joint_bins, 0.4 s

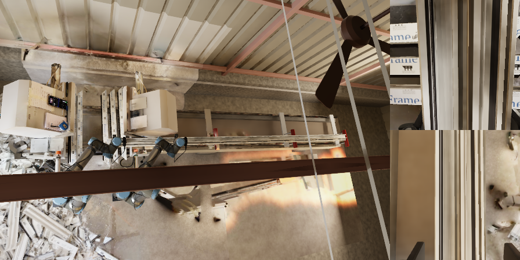R joints -127 -105 -86 -64 91 54, 446 -753 382, 20 -17 -97, -98 0 -20, 87. L joints -123 -107 -95 -62 96 56, 458 -175 291, 14 0 -99, -99 -2 -14, 80. Camera -2 -2 2652, 22 -39 -90, -9 -92 38

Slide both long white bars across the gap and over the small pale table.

128 128 130 126 128 128 255 135 134 120 129 127 133 121
